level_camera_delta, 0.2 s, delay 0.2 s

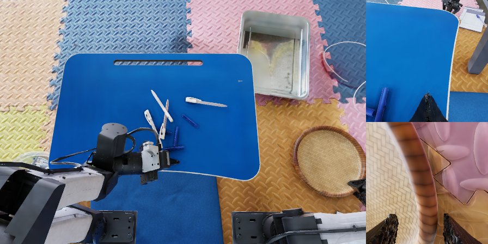R 584 924 54, -24 92 32, 51 40 -76, 42. L -29 694 109, 91 41 8, 11 -3 -99, 0. Camera 722, -1 95 31, 100 1 0

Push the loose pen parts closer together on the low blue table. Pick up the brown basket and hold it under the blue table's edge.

R493518505501500499489 L503536519500502509500
